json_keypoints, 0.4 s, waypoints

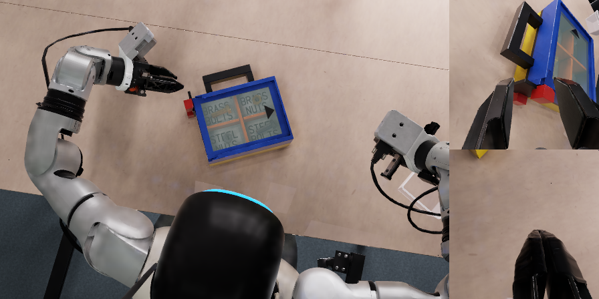R 297 -202 109, 26 51 -82, 95 -28 13, 0. L 295 180 93, 27 -80 -53, -51 -59 63, 34. Camera 56 7 920, 17 6 -98, 30 -95 0
{"right": {"points": [265.7, -263.6, 206.5, 287.8, -199.1, 107.2, 306.8, -204.8, 109.8]}, "left": {"points": [261.9, 275.8, 156.8, 281.2, 163.8, 109.9, 308.3, 195.4, 76.2]}}

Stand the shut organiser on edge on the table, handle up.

{"right": {"points": [245.8, -326.7, 206.4, 278.3, -266.0, 107.6, 294.6, -277.6, 107.9]}, "left": {"points": [296.3, 234.0, 168.9, 309.4, 135.3, 96.5, 346.2, 169.5, 76.7]}}
